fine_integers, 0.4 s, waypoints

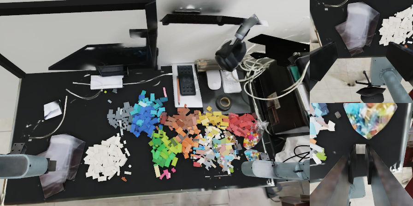R 413 -301 15, 0 0 -100, -14 -99 0, 14. L 457 404 192, 2 -1 -100, -1 -100 1, 88. Camera 432 72 810, 31 -3 -95, -5 -100 1
41284,-30053,1469,31336,-2205,17,1433,45678,40387,19151,31349,-214,323,8760

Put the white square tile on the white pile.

42298,-23094,6773,32107,236,2148,0,45678,40387,19151,31337,-231,316,8748
